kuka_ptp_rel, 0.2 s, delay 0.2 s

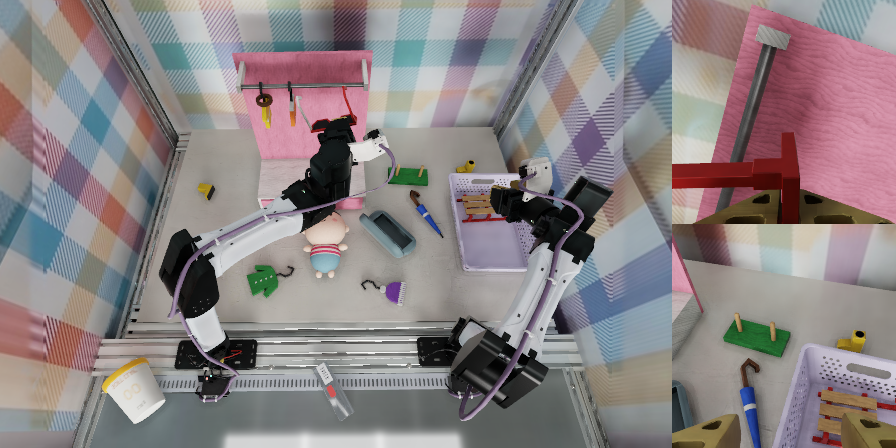R joints -36 59 63 -41 -45 -28, 294 -376 310, 87 23 -43, 25 -97 0, 39. L joints -50 101 88 14 -44 73, 421 -19 386, 99 -11 1, -3 -32 -95, 4. Camera -161 1 954, 50 0 -87, -1 -100 -1

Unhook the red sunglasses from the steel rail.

R: PTP_REL {A1 4.89, A2 -2.57, A3 -1.65, A4 1.40, A5 1.73, A6 2.68}
R: GRIP(79.9)
L: PTP_REL {A1 -0.82, A2 -1.61, A3 -1.29, A4 -1.05, A5 -0.03, A6 -3.76}
L: GRIP(0.0)
